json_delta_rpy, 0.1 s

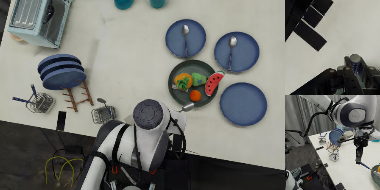R 403 -179 202, -7 -6 -100, 86 50 -9, 15. Camera 421 -205 926, 13 15 -98, -2 -99 -15

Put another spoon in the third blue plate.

{"arm": {"position": {"x": 0.9, "y": -8.4, "z": -2.9}, "rotation": {"roll": -0.4, "pitch": -0.3, "yaw": -0.6}, "grip": 0.00}}
